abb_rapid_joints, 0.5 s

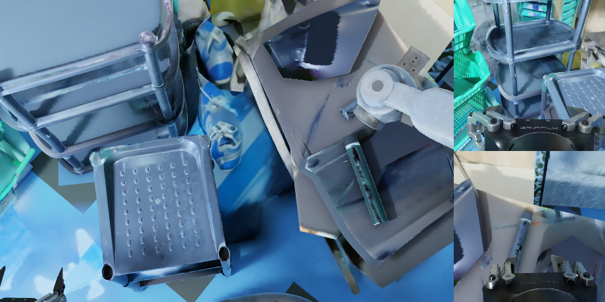R joints -152 -26 97 99 149 12 68, 495 -442 135, 28 -38 -88, -80 -60 0, 54. L joints 111 -78 -73 -136 -17 32 39, 298 335 206, 79 -20 -58, -26 -97 -2, 103. Camera 114 14 1260, 29 -7 -95, -23 -97 0
T_ROB_R: MoveAbsJ [-151.7,-26.1,97.1,99.5,148.5,11.7,68.1], vmax, fine, tool0;
T_ROB_R: g_MoveTo 54.3;
T_ROB_L: MoveAbsJ [111.5,-78.5,-72.6,-136.3,-17.1,32.2,39.2], vmax, fine, tool0;
T_ROB_L: g_MoveTo 103.4;

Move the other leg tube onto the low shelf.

T_ROB_R: MoveAbsJ [-150.1,-15.4,93.7,114.1,137.6,3.7,63.5], vmax, fine, tool0;
T_ROB_R: g_MoveTo 54.9;
